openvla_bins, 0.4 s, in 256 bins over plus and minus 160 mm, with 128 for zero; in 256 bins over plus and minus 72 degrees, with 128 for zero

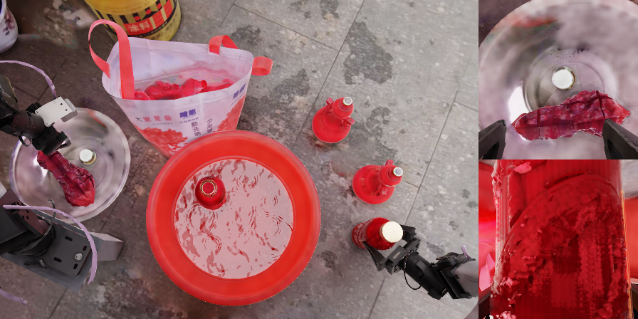R 367 198 1000, -59 -56 58, -76 63 -16, 78. L -475 -69 991, 15 11 98, 67 72 -19, 71. Camera 1146, 0 -24 -97

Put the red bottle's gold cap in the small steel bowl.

125 113 58 127 127 126 108 128 128 128 128 128 128 205
